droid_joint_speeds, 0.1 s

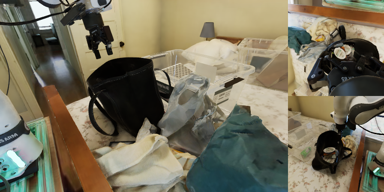R joints 3 -23 17 -144 -13 117 8, 394 71 359, 5 -32 -95, -29 90 -32, 87. Camera 190 -558 532, 46 74 -50, 84 -54 -4

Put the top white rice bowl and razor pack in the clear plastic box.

[0.05, 0.55, 0.51, 0.29, -0.77, -0.08, 0.53, 0.00]
